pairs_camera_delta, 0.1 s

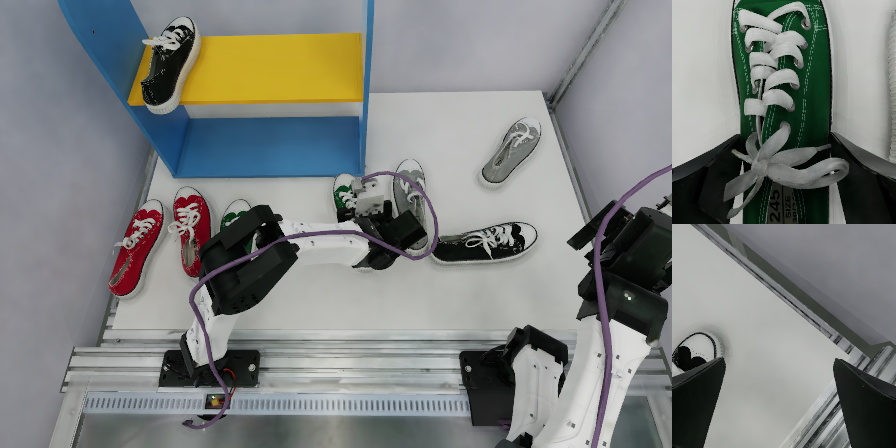R 497 52 691, 67 -26 69, 64 67 -37, 86. L 58 7 917, -16 -46 87, 98 -18 9, 68. Camera 859, -3 -47 -88

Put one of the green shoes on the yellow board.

R: position x=+0 y=+0 z=+0 | L: position x=-12 y=-14 z=-35 rotation rx=-1.0 ry=-1.9 rz=+1.9 grip=-41
